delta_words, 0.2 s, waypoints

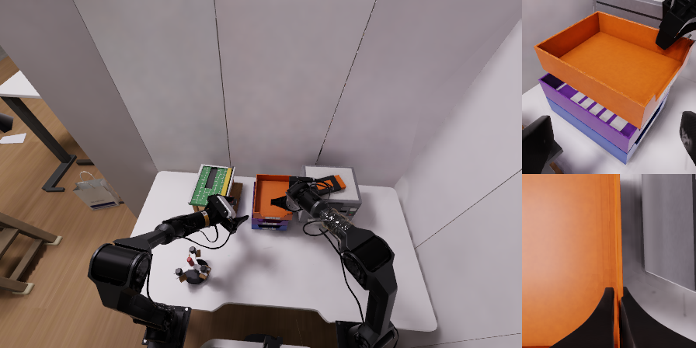R 131 825 490, 3 94 33, 100 -1 -5, 3. L -70 780 456, 75 40 54, 58 0 -81, 89. Camera 972, 1 79 62, 100 -2 0

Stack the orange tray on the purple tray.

R left 3 down 2 away 9 tipaway 1 ccw 1 tipleft 1 close 3 L right 0 tipaway 0 open 1
